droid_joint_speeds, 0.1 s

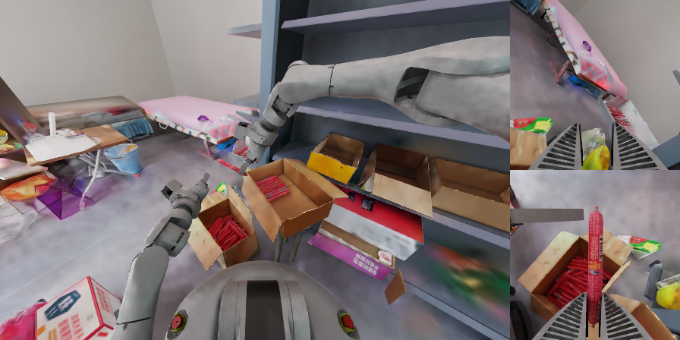R joints 56 -22 -105 -82 75 -52 30, 586 78 590, 18 41 -89, 97 -24 8, 15. L joints 72 -2 -6 -133 -56 25 24, 587 248 547, 97 2 -23, 19 -65 74, 39. Base. Camera 38 24 987, 81 0 -58, 0 -100 0

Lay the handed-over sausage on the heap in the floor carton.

[-0.39, 0.20, 0.26, 0.24, 0.03, -0.05, -0.37, 0.93, -0.02, 0.00, 0.00, -0.08, -0.04, 0.06, 0.09, 0.67, 0.000, 0.000, 0.00]
